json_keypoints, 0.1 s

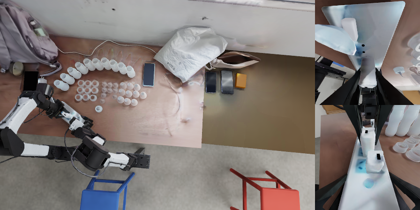R 198 137 23, 45 76 -46, 86 -52 -1, 81. L 238 200 64, -20 -30 -93, 84 -55 0, 27. Camera 170 -366 1115, 16 2 -99, 10 -100 0
{"right": {"points": [143.0, 45.6, 77.8, 154.1, 163.4, 23.3, 240.9, 111.0, 22.1]}, "left": {"points": [262.7, 236.2, 175.2, 258.3, 186.7, 63.5, 218.7, 212.7, 63.6]}}

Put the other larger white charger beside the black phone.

{"right": {"points": [136.3, 31.2, 60.0, 156.5, 140.3, -0.5, 223.9, 99.1, -0.7]}, "left": {"points": [263.0, 233.9, 181.8, 246.4, 190.5, 70.7, 229.6, 201.3, 70.8]}}
